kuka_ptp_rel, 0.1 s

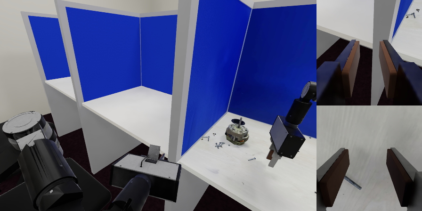R joints 50 92 65 91 26 53 82, 558 -467 42, 4 4 -100, -90 44 -1, 34. L joints -13 110 0 -115 -40 112 -111, 476 -22 139, 88 -24 -41, -27 -96 -1, 17. Torso joints 332. Base. Camera 123 -2 472, 91 -4 -42, -3 -100 3

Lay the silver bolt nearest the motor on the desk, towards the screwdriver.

R: PTP_REL {A1 -1.34, A2 0.58, A3 0.33, A4 -2.71, A5 -0.30, A6 1.56, A7 -6.17}
R: GRIP(24.9)
L: GRIP(17.2)
